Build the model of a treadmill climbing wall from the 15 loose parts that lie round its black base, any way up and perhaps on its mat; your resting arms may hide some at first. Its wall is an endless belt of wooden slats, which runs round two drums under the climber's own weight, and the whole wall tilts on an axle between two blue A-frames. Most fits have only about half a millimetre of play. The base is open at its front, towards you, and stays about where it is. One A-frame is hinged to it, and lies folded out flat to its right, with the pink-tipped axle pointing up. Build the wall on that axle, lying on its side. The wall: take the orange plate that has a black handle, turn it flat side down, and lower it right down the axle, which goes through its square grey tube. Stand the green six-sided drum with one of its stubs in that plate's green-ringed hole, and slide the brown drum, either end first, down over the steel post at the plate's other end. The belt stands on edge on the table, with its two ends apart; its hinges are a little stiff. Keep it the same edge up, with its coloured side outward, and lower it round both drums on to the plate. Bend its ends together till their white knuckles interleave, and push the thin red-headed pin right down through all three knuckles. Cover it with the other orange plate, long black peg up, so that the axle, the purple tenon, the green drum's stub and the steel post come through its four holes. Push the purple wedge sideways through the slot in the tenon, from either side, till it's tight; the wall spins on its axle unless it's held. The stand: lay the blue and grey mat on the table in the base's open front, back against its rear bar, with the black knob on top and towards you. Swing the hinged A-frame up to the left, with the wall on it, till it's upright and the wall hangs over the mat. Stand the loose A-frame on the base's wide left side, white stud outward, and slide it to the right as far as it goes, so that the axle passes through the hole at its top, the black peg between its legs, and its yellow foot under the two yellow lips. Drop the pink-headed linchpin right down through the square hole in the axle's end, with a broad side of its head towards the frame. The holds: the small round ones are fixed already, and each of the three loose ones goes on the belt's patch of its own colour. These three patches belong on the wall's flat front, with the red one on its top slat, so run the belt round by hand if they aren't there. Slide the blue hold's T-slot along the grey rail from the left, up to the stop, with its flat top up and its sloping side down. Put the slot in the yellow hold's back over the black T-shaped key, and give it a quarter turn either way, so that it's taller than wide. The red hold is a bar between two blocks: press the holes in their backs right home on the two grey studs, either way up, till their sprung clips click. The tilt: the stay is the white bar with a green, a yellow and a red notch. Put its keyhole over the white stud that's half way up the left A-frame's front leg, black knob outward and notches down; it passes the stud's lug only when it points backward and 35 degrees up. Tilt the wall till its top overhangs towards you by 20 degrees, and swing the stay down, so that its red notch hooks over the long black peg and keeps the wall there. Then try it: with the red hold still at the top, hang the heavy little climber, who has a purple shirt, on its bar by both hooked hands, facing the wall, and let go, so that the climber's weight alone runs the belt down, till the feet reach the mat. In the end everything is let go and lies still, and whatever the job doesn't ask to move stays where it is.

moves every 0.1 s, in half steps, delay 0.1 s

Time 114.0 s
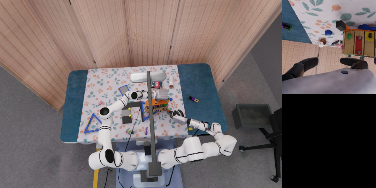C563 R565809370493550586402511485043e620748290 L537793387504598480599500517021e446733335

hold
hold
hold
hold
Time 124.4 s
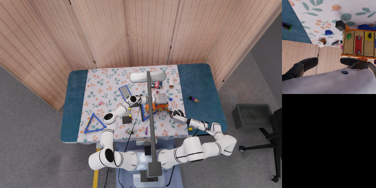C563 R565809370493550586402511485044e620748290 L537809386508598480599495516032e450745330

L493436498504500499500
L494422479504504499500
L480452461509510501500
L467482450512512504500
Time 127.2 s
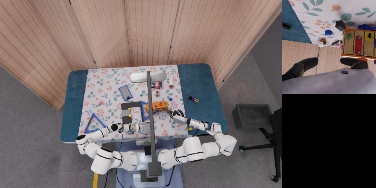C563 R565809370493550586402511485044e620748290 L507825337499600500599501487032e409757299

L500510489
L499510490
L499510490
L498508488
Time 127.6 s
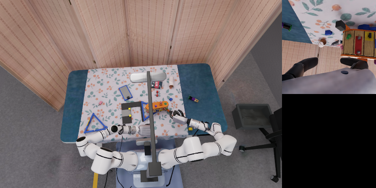C563 R565809370493550586402511485044e620748290 L507827335500600500599500487033e409758296

L499504492
hold
hold
hold
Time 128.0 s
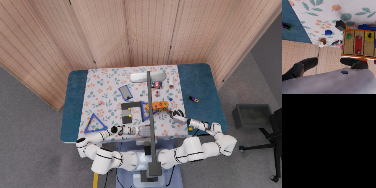C563 R565809370493550586402511485044e620748290 L506828333500600500599500487033e409759295

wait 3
L500520500
L500540500
L499544498
L502536499
L503524501497498499483
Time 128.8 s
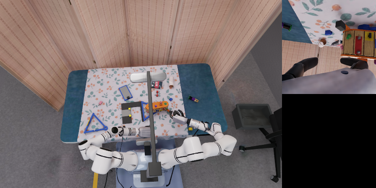C563 R565809370493550586402511485044e620748290 L506835333500600501599500487033e412763292

L503514501497498499483
L501504502500500500475
L499502503500500500483
L499500503500500500490
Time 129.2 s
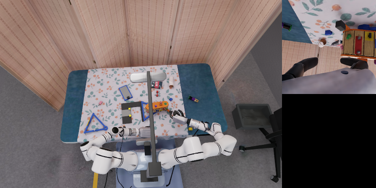C563 R565809370493550586402511485044e620748290 L507838333500600500599500487015e414766291

L499502503500500500490
L499500503500500500490
L499482503
L498466501
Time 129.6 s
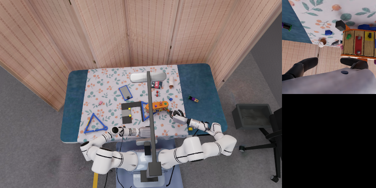C563 R565809370493550586402511485044e620748290 L507837333501600499599499487015e414765291

L498460501
L496462501
L497478503
L495496504
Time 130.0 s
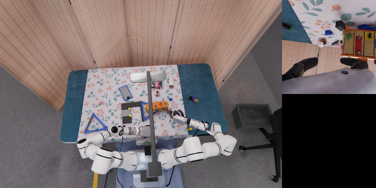C563 R565809370493550586402511485044e620748290 L507829333501600499599499487015e410761294

L496502501
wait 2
R497460520
R495420540
R497396552
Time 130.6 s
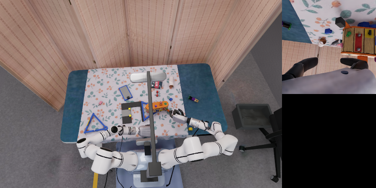C563 R565805373493551586402510485044e621744291 L507829334501600500599499487015e410760295

R497400550
R496400548
R494400549
R498440530
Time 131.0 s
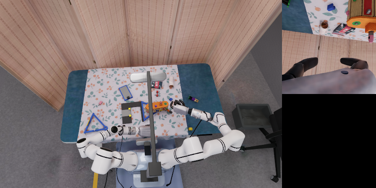C563 R564784383493551586402510486044e625732294 L507829334501600500599499487015e410760295

R500480511
hold
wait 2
R490508519489512500500
R477514536479526501500
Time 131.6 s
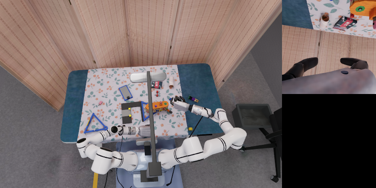C563 R564780386494551586401510487044e626728296 L507829334500600500599499487015e410760295

R474506535481524500488 L516484520500494500490
R480502528485518499488 L531470540500488500490
R483502525487516498500 L542460551504488501490
R482502521487516500479 L539462550504488501490
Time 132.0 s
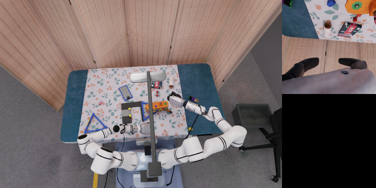C563 R559781392507562578400509502038e625725299 L511826338500600498600500493015e411756302

R483500519489514500478 L540460552504488501490
R485498518489514500495 L539460550504488501490
R483496519487516500488 L542458551506490500490
R480494520487516498487 L541460549502488499490e564428566
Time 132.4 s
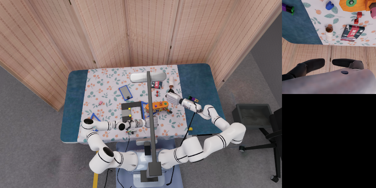C563 R556782396515569570401510512008e624723303 L518818348500600499600500503015e419741322

R478492523487516498500 L538462548500486500490
R478492521485518499500 L536466549500486500490
R477494519484520497500 L539466550499486498490
R477494519484518497500 L538466548499486498490
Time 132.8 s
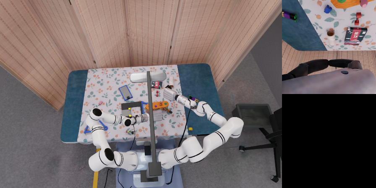C563 R552781401524577559404512524000e621719310 L526811359500600500599500512015e431729332

R473494518480522497500 L523496534500492500491
R469492520477528495500 L508528523
R464490517477528495500 L502526506
R465494515477528495500 L501508497
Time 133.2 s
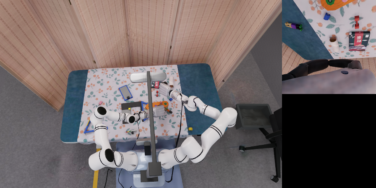C563 R546780404534585541410518539000e613711322 L530811366500600501599500517015e437728334

R468500511476530494500e427470558 L503500497
R466504506476530494500e423480553
R463512498475530496500
R465516498475530496500
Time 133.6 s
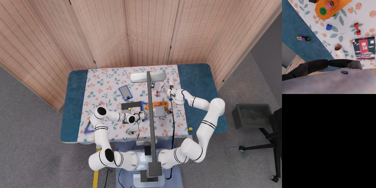C563 R540780406544588517421529553000e597705334 L530811366500600500599500517015e436729334

R468526492475530496500
R468534488475530494500
R469546484473530495500
R470554481475530494500
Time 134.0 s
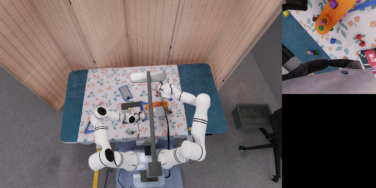C563 R534786405547588490435542563000e580705341 L530811366500600500599500517015e436729334

R474564480476528494500
R473568478477526495500
R481554481484520497500
R486552484488514496500
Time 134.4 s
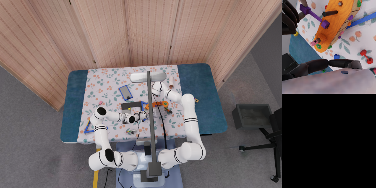C563 R529798401546583468449554567000e564713344 L530811365500600500599500517015e436729334

R491552486489512498500
R490550484489512498500
R492540488493510498500
R490532489494506500500
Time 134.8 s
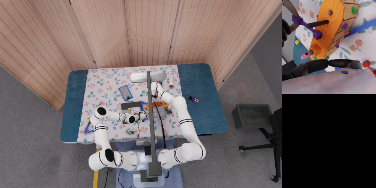C563 R527808399545579458456560567000e555720344 L530811365500600500599500517015e436729334

R493524492496504499500
R495518491
R497516491
R501514491
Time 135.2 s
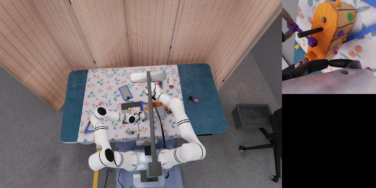C563 R526812397543578455458562567000e551724343 L530811365500600500599500517015e436729334

R503514490
R503512490
R502512493
R501508496
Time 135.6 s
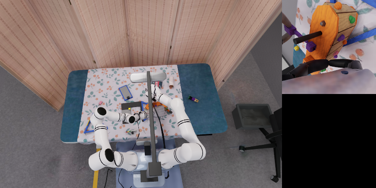C563 R526815395544578455458562567000e553724343 L530811365500600500599500517015e436729334

hold
hold
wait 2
R503500497498502501500 L499500503
R504500494497504499500 L499502504500502500491
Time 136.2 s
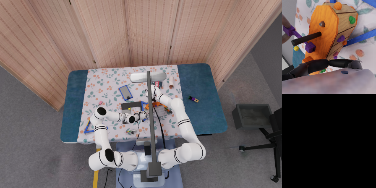C563 R526815395544578455458562567000e553725343 L530811366500600500599500517015e436729334

R503500497 L499502504
hold
hold
hold
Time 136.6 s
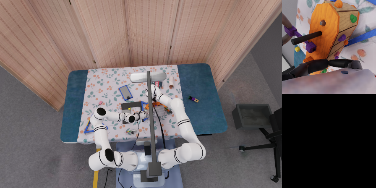C563 R527815394543577453460563567000e552725343 L530812366500600500599500516015e436730333

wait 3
L499500504
L500500506
L498500507
L498500507
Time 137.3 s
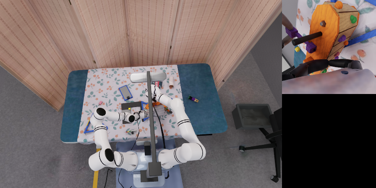C563 R527815394543577453460563567000e552725343 L530812367500600500599500516015e436731333

L497500510
L498500513
L497500516
L500500500
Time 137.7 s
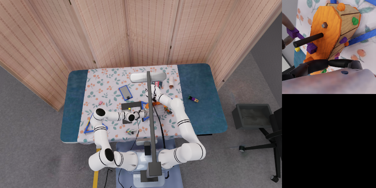C563 R527815394543577453460563567000e552725343 L530812368500600499599500516015e435732333

L500500500500500500491
hold
hold
hold
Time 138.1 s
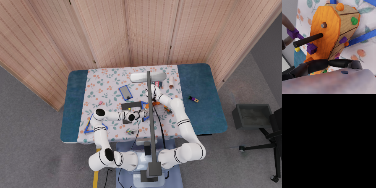C563 R527815394543577453460563567000e552725343 L530812368501600499599500515015e435732333

hold
L498498501
L497498497503500501491
L499498496
hold
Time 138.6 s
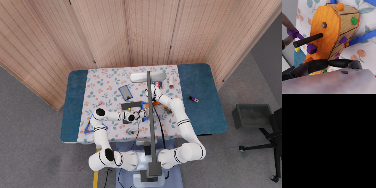C563 R527815394543577453460563567000e552725343 L530812368500600500599500516015e435732333

hold
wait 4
L499500503
L498500505
L497500510
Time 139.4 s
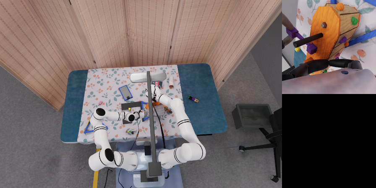C563 R527815394543577453460563567000e552725343 L530812368500600500599500515015e435731333

L499500509
L498502511
L496502514
L497502516
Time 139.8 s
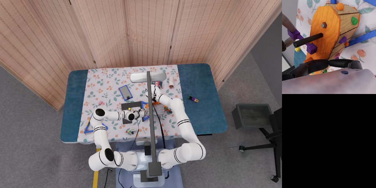C563 R527815394543577453460563567000e552725343 L529812369500600500599500515015e434733333

L497502516
L498500511
L498500511
L497500516
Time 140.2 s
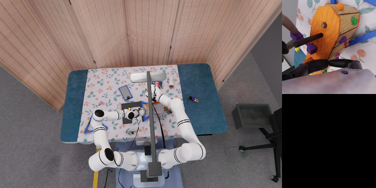C563 R527815394543577453460563567000e552725343 L529812372500600500599500515015e434735332

L496500514
L496500514
L497500516
L497500516
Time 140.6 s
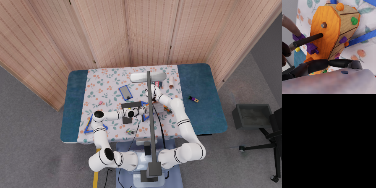C563 R527815394543577453460563567000e552725343 L529812374500600499599500515015e433737331

L496500514
L496500512
L496500514
L496500512
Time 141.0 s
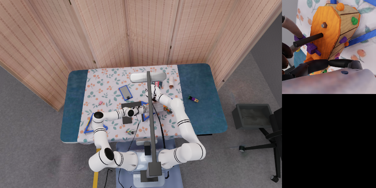C563 R527815394543577453460563567000e552725343 L529812375500600499599500514015e433739330

L497500510
L497500510
L497500510
L495500510
L495500510
L497500510
L497500510
L497500510
L495500510
L495500510
L497500510
L497500510
L496500512
L496500512
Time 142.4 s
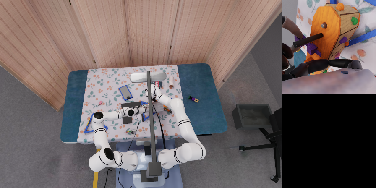C563 R527815394543577453460563567000e552725343 L529812375500600499599500514015e433740330

L496500512
L495500510
L495500510
L495498510
L495498510
L495500510
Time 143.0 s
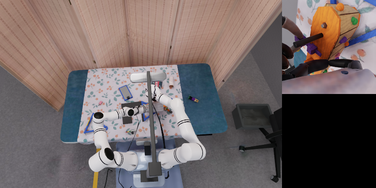C563 R527815394543577453460563567000e552725343 L529812375500600499599500514015e433740330

L500500500500500500491
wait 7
R497490516 L499500503500500500514
R496480531 L499500503500500500507
R496464536503502501514 L500498500500500500518
R498452530504502501510 L499496498500500500516
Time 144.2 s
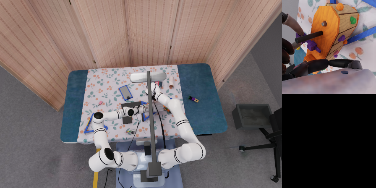C563 R526813397544577453459563566001e549725342 L529812376500600499599500514017e433739330

R500468519503502501525 L503496478500500500509
R504486511502502499523 L506498457
R507496508502502499531 L502478453497494499500
R506496511504500501523 L493458458497486497500
